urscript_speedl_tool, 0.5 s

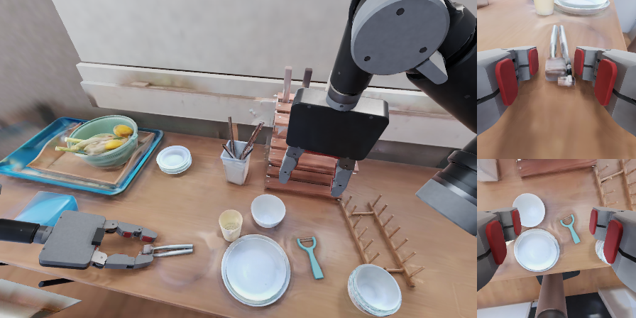R 177 444 359, 7 98 18, 94 0 -35, 106. L -274 702 303, 88 47 7, 7 2 -100, 59. Base. Camera 723, 0 71 71, 100 0 0

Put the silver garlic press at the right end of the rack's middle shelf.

speedl(in_tool([0.000, 0.000, 0.000, 0.00, 0.00, 0.00]), a=5) # right
rq_move(0) # right
speedl(in_tool([-0.002, 0.001, -0.002, 0.00, 0.00, -0.01]), a=5) # left
rq_move(153) # left
set_base([0.000, 0.000, 0.000])
